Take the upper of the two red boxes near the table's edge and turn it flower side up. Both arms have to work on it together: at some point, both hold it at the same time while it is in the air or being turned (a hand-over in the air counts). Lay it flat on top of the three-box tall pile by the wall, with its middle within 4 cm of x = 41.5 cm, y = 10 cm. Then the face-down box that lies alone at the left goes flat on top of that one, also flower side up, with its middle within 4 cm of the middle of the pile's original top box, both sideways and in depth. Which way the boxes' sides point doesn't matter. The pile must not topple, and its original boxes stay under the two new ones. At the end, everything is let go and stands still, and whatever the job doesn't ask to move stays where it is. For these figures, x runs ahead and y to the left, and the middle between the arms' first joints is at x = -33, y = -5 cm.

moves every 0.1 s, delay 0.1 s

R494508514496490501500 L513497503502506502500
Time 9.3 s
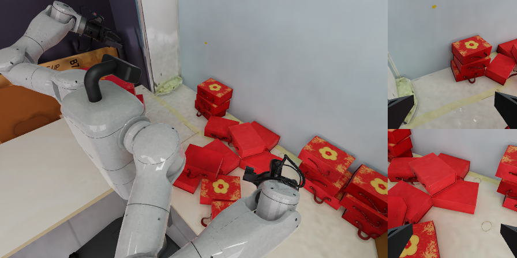C545 R554660349526561575594502466089e469624265 L402622523579556526531501405090e329605433

R488516529492480501500 L526494505504512503500
R486520535491476502500 L536493504504515503487
R486520534491476502500 L537494503504515504487
R487521533490476502500 L539495499505516504483
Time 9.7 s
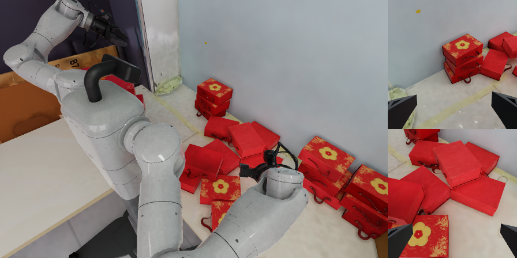C545 R549667360505569572600501492089e485620266 L411620524579559516515507401081e335607443

R486521533490476502500 L540495496505517503489
R487521532491476502500 L540496493505517503485
R487522531491476502500 L540496490505516503489
R488523530490477502491 L540497485505516503484
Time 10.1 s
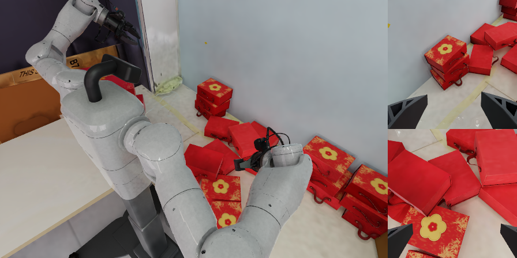C545 R544675373480578559596505526089e508616274 L427619522577564502491514401061e345610456

R488522530490476502491 L540497483505516503488
R488523529491476502489 L540499479505516504484
R489523528491477502493 L539495477506516503489
R489524527490477502490 L538497473506516503484
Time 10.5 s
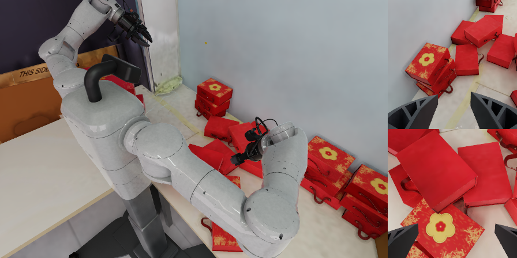C545 R539684385461584537582513556076e529615293 L442620514572568489468519407041e354608463

R489524527490476502492 L538502471506516504489
R489525526490476502490 L532503473505514503484
R490525525490477502494 L526504476503511503489
R491526524490477502491 L517503484502507502484
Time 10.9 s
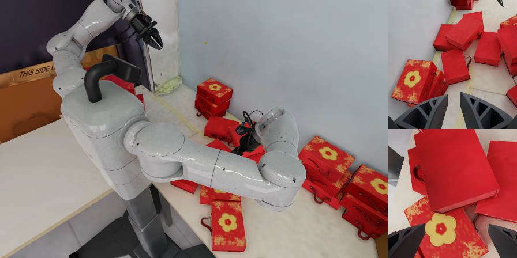C545 R535694395450586509557525578064e541616319 L456621504566573480449524418020e361606467

R491526524491477501493 L511502489502505501489
R494516515495487500500e500499545 L505501495e501494500
R498505505498497500500e499494517 L502501498e500494499
R504501499
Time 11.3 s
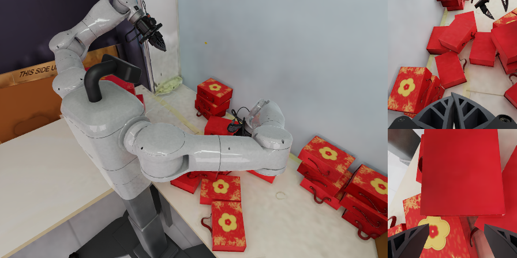C545 R531702402449585488536534587056e543618341 L460622500563574478444525421004e363604468

hold
hold
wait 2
L505500497500501500500e503499501
L516502488499504499500e507497503
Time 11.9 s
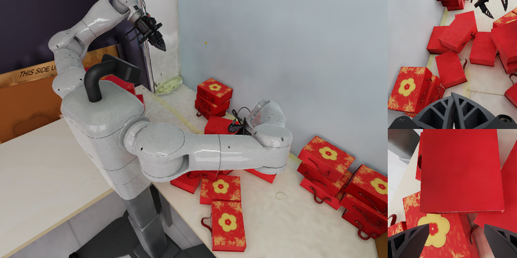C545 R532702402449585488536534587056e543617341 L460622500564574478443525421004e364603468

L532505473499508499500e514495506
L545509459498512499500e520492508
L554512444496515498500e526489508
L556517432495515499500e530486508
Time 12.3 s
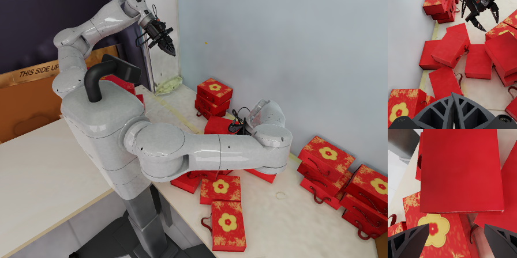C545 R532702402449585488536534587056e543617341 L478625484562570465433524430004e372600470

L554522420494516500500e535483507
L549527411492515502500e539480505
L539534408490513505500e542478502
L527542408490510508500e543476498
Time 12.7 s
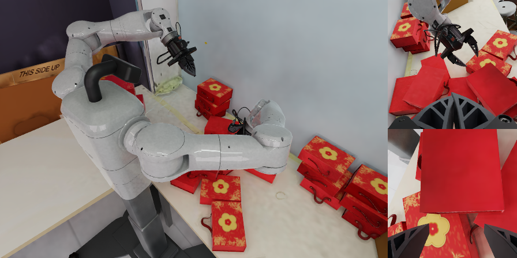C545 R532702402449585488536534587056e543617341 L497633453554565447422517440004e384594472

L516550415491505512500e543474494
L504555425492500515500e543473490
L493561441495496517500e541473486
L484566458498492519500e539474482
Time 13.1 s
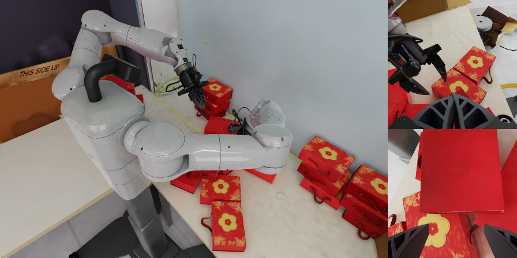C545 R532702402449585488536534587056e543617341 L503654420542564436419495441004e401584469

L477567476501488520500e537475480
L470565493505486520500e533477478
L466560508508484519500e529479477
L464552519510484517500e525482478
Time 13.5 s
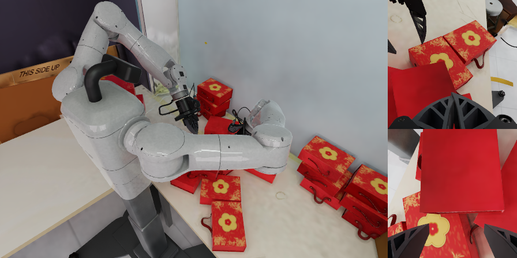C545 R532702402449585488536534587056e543617341 L494680413536576446438476426004e415575461

L465543525511486515500e521485480
L469533526511488512500e516488483
L475522522509491508500e512492487
L485512513505495505500e507495492
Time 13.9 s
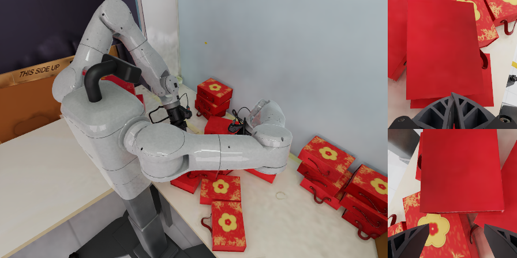C545 R532702402449585488536534587056e543617341 L481697423529589465460478411004e422569454

L494505505502499502500e503498496
L498501501
hold
hold
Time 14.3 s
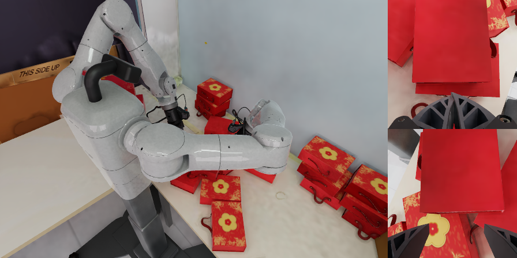C545 R532702402449585488536534587056e543617342 L479699425528591468463480409004e425569453

hold
R496514502 L502517498
R493529504 L504534497
R494535501 L500541496
R497533500 L498541497
R499528499e497505514 L498535498
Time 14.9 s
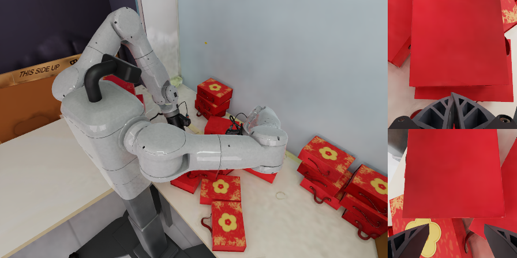C545 R530713404449585488536534587056e542621345 L480711425528591469462480409004e431577455

R500524499e497503514 L498529498
R500519499 L501524497
R496517501 L503521497
R492510503 L506512496
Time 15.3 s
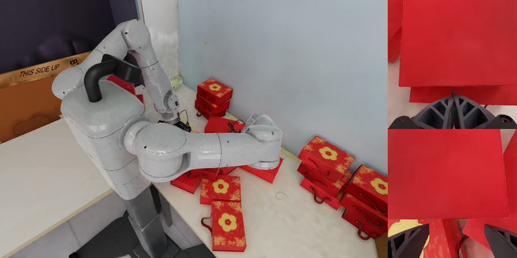C545 R529723404449585488536534587056e541624349 L481723424528591468463480410004e436587456

R491503504 L508504495
R490500504 L511500495
R489500504 L511501495
R493499503e500494505 L506501497
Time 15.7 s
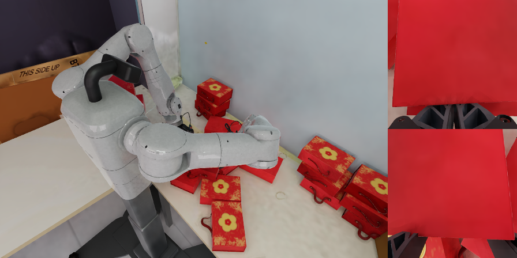C545 R526724405449585487537534586056e541625350 L484724423527591469463480409004e438589456

R497499502e500494505 L503500498
R497499502 L503499498
R497499502 L503499498
R497499502 L503499498
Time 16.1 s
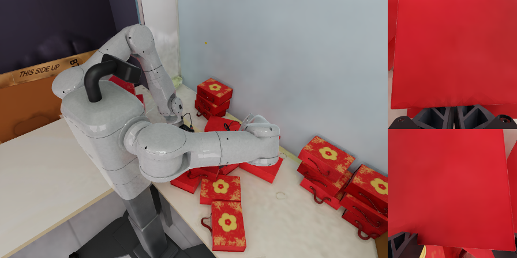C545 R526724405450585487537535586056e541623350 L484724423527591469463480409004e439589455

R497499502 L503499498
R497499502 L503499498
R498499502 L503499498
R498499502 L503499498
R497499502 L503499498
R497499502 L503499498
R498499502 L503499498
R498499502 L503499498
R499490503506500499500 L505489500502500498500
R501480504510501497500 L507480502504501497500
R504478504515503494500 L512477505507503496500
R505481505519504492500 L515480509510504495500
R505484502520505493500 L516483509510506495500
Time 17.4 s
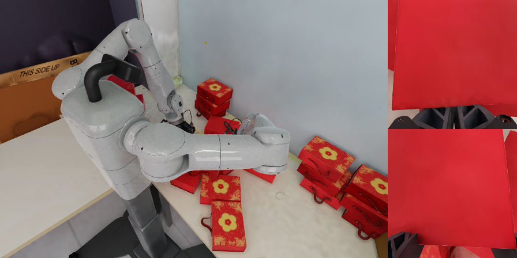C545 R528717407458591507542512590056e543618337 L487717425530593477460491409004e438583453

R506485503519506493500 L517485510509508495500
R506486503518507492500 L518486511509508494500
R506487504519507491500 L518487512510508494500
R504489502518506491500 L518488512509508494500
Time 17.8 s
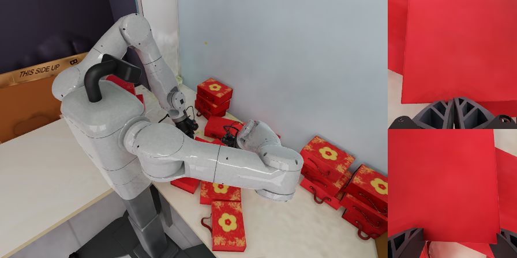C545 R532713408471590533550485585056e541616320 L492713430533593486451504413004e439578448

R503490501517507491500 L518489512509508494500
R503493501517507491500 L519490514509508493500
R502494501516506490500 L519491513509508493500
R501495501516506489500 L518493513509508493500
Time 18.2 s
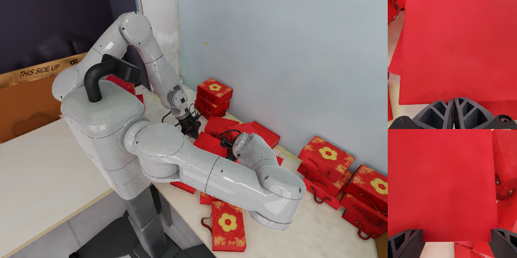C545 R537709410493579560553452570056e536617304 L499709436540591495441522422004e441576444

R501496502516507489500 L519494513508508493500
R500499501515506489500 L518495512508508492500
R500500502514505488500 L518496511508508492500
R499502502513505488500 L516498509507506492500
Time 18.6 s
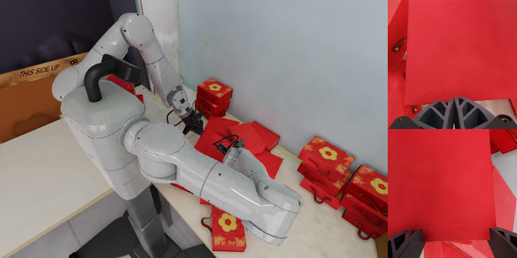C545 R541706412515562577548427549056e534619300 L506707442550587501436537433004e443576442

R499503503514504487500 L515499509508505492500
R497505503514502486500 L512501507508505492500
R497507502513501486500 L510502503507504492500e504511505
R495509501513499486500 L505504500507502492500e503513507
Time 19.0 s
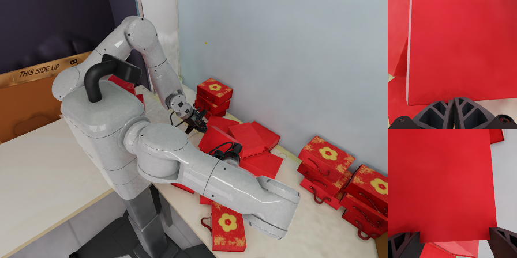C545 R543706413530541586534411530056e535623305 L511707446559581507437551441004e446578441

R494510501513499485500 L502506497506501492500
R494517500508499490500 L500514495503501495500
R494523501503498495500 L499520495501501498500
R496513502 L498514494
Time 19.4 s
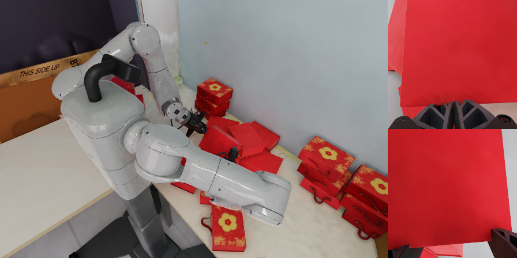C545 R542710413536521591517403516055e537631313 L512710447567573513443562446004e447584443

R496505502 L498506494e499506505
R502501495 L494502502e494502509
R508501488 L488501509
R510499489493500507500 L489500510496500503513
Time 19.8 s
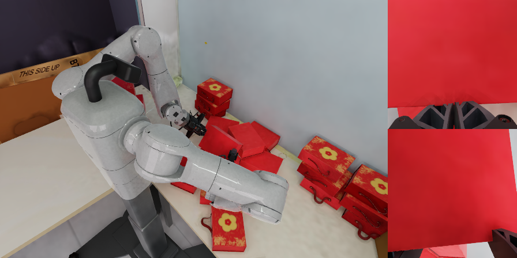C545 R542712412535520592517403515056e537632314 L511712447567573512442562447004e447586445

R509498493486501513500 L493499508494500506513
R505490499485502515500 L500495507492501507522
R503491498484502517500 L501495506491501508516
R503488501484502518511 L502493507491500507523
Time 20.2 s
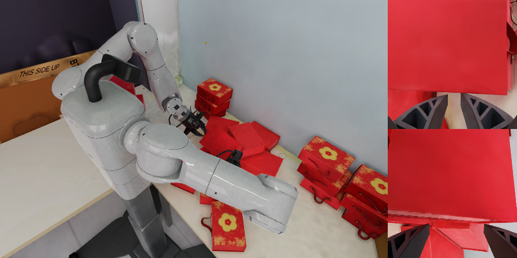C545 R544713409529546584537414535056e536624306 L508713448559581502435549442027e444584448

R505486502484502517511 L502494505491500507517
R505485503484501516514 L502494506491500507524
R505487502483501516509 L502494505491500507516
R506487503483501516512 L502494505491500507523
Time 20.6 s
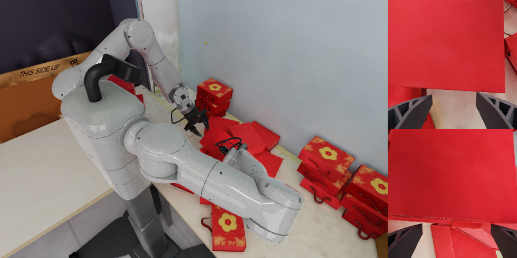C545 R543710409513573567559440554071e535618302 L508711448549586489430532436057e441582450

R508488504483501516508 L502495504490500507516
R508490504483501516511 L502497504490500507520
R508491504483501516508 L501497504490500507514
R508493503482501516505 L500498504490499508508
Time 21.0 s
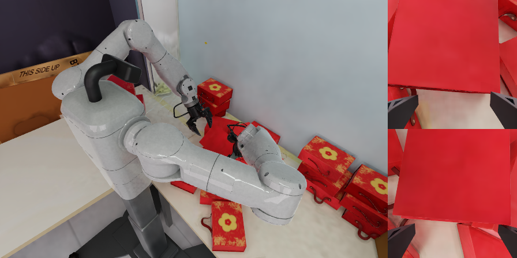C545 R543707409490589545571475565086e538615310 L509709449539588475426514434085e439584452

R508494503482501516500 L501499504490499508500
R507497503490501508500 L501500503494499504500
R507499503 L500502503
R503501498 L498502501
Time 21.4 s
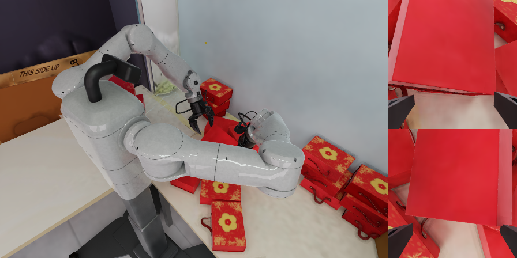C545 R544705410474592528574500568089e542613323 L509708449532588465426500433089e440589454

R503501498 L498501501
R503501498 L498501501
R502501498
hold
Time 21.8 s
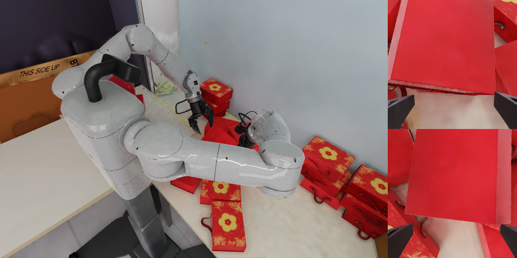C545 R545705410475593528574500567089e542613323 L509708449532588465426500432089e439589455

hold
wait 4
R501502501501500499494 L502501501501501501484
R501504501503501498494 L503503503501502502484
R501507502506502496490 L506505504500503504475
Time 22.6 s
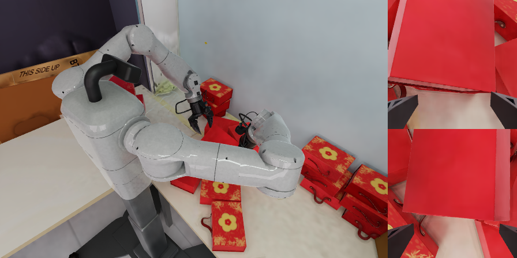C545 R546705410476593529575498567085e542613322 L509708450531589465426499433079e440590454

R500509502508502494493 L507507505500503506482
R499510501508502494490 L509507505501504505474
R499510501508502495492 L509507505501504505482
R499510502508502495489 L508508505501504506474
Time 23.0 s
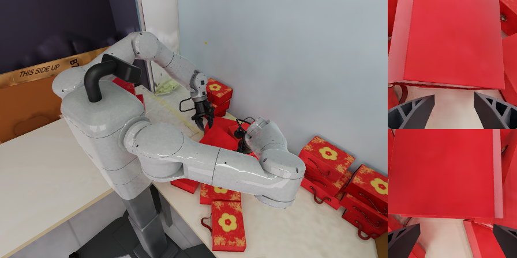C545 R547709411486591540576484563073e541615317 L512710452522591464423494436046e444596452

R499511502508502495493 L508508505501504505481
R498509501506501496490 L507507504501503504476
R498507500505501497493 L505506503501502504484
R497503504503501498495 L505504498500501502492
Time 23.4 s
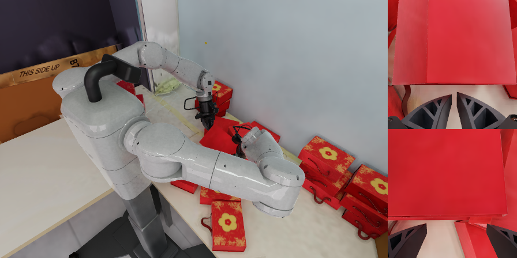C545 R548713411494587549577472558059e540617313 L514713455514593465421489439012e448603450

R494501505 L505502495
R492499509 L505501493
R492499509 L507500492
R493498510 L507500491
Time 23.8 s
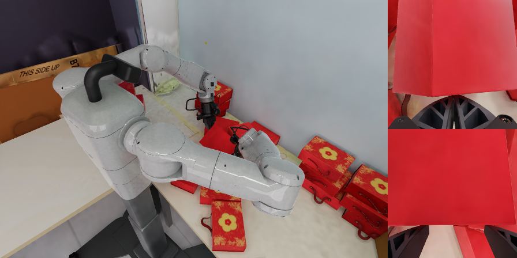C545 R546714413495586550577471557056e540618314 L516714453513593465421488440005e450605449

R493498510 L507499491
R495498507 L505499494
R497498504 L503499497
R497498504 L502500498
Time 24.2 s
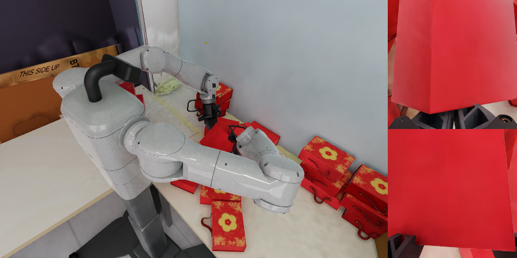C545 R545714415495586550577471557056e540618316 L517714451512593465421488440005e451606448

R497498504 L502500498
R497498503 L502499498
R497498503 L502499498
R497498503 L502500498
R498498503 L502500498
R497498502 L501500497
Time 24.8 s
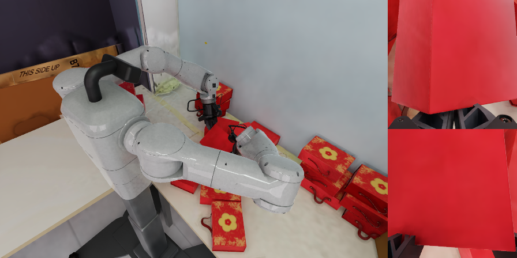C545 R545714415496586550577471557056e540618315 L517714451513593465421488440005e451605448

R497498502 L501499497
R497498502 L501499497
R497499502 L501499497
R497499502 L501499497
R497498502 L501499497
R496491502504499497500 L501492496502501496500
R496485502506499494500 L501486495505501493500
R494486501509499490500 L499484494508500489500
R494489501512498486500 L498487493510500485500
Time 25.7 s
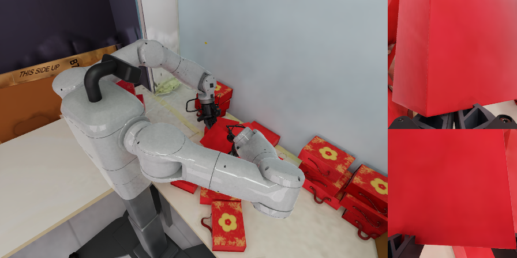C545 R545710416505582557573458554056e539618311 L518711452523594474421502439004e449596447

R491494498512497486500 L494490489510500485500
R492496498512497486500 L494491489510499485500
R492498497512497487500 L494493488510499486500
R491498497512496487500 L493494488510499486500
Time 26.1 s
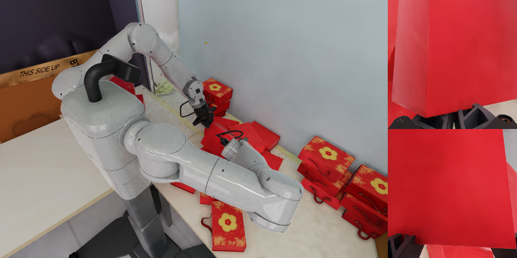C545 R545708415519570569561436548056e537619306 L516709451542590489426527439004e445584446

R491500498512496487500 L493497488510499486500
R491502498512496487500 L493499488511499486500
R491504498512496487500 L493501488511499486500
R491505498512496487500 L493503488511500487500
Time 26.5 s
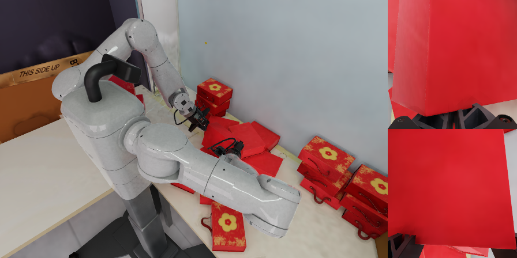C545 R544707414529550582543417536056e536622305 L514707449561579507437554444004e445581444

R492508498511496487500 L494506488511500487500
R493509499511497487500 L495508489512500487500e510531507
R493514499507498492500 L497513490507501492500e504530511
R494518499502498496500 L498517490500501497500
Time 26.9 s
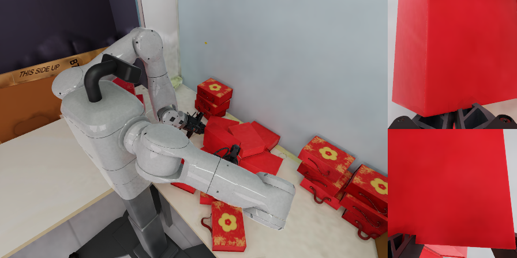C545 R542710413535528589524405521056e537628310 L512710447574563522451574455004e449589444

R496509502 L502508495
R496504502 L502502496
R496502501 L502500495
R495502501 L502500495
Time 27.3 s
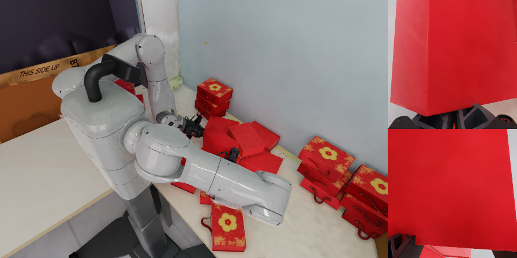C545 R543712413535527590521404520056e537630313 L512712447575562523452575455004e450593445

R495502501 L502500495
R495502501 L502500495
R495502501 L502500495
R495502501 L502500495
R495502501 L502500495
R495502501 L502500495
R495502501 L502500495
R495502501 L502500495
R495502501 L502500495
R502502494 L495500502
R508502487 L489500509
R510500487494501506500 L490500510496501504513
R510500491487502512500 L493499510492501508513
R505493497485502515500 L499494508490501509522e483479509
